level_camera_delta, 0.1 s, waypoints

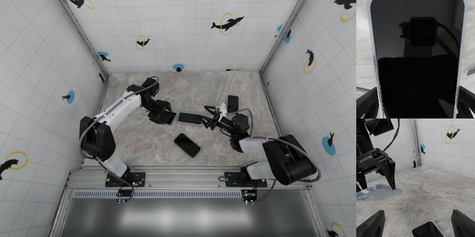R 99 665 414, -82 -2 57, 56 13 82, 66. L -88 713 416, 50 87 -1, 48 -27 83, 75. Camera 852, -3 87 49, 100 4 0

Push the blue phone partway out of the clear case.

R447459453515462506499 L515440461475480466460
